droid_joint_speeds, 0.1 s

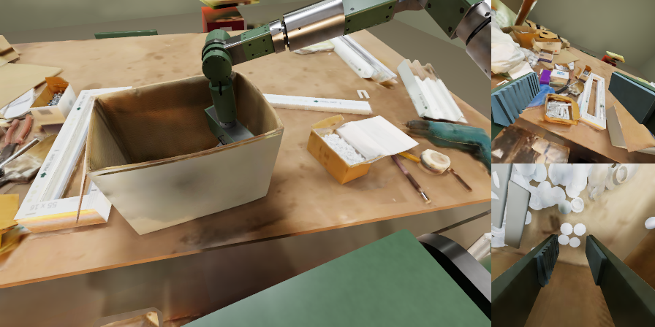R joints 18 85 -24 -81 108 77 -33, 531 -154 17, 3 -12 -99, 98 22 0, 34. L joints -20 35 -66 -138 -87 123 -87, 419 472 391, 93 -1 -36, 11 -94 31, 86. Torso joints 522. Base. Head -21 49. Camera 135 -21 493, 61 -25 -75, -36 -93 1

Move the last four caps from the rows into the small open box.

[-0.09, -0.26, 0.13, -0.13, 0.04, -0.28, -0.11, 0.61, 0.00, 0.00, 0.00, 0.00, 0.00, 0.00, 0.00, 0.00, 0.000, 0.000, 0.000, 0.01, 0.00, 0.00]
